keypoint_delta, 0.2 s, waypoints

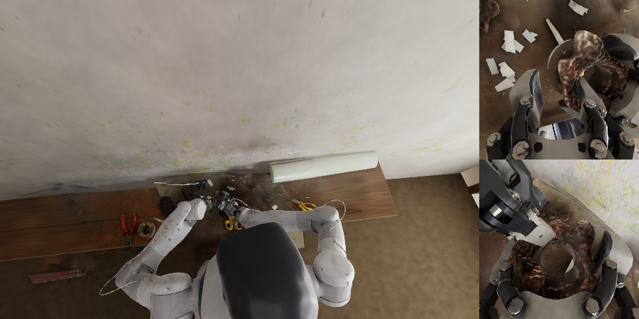R -140 1233 311, -79 32 52, 54 -3 84, 95. L -170 1225 302, 22 90 38, 97 -24 -1, 44. Camera 1395, -2 91 40, 100 2 0

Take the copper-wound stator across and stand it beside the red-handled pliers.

R499500499522497536481501467 L504505504501502499492502499
